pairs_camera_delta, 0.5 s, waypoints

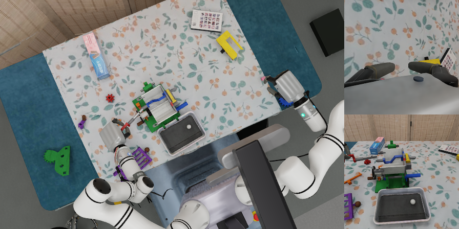R 380 -117 1204, -56 -8 82, -50 -76 -42, 20, tips -11 75 129, -9 120 136, -17 87 82, -34 86 77, -53 91 74. L -193 49 1233, 36 -27 89, -73 -67 9, 9, tips -5 77 131, -3 112 138, 7 85 85, 25 87 81, 44 93 78. Camera 1385, 0 -11 -99

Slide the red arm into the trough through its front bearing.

R: position x=+0 y=+0 z=+0 rotation rx=+0.0 ry=+0.0 rz=+0.1 grip=+6 thumb thumb_x=+0 thumb_y=+0 thumb_z=+0 index index_x=+0 index_y=+0 index_z=+0 middle middle_x=+0 middle_y=+0 middle_z=+0 | L: position x=+96 y=-30 z=+37 rotation rx=+2.4 ry=+3.1 rz=+15.2 grip=-9 thumb thumb_x=+0 thumb_y=+0 thumb_z=+0 middle middle_x=+0 middle_y=+0 middle_z=+0 little little_x=+0 little_y=+0 little_z=+0
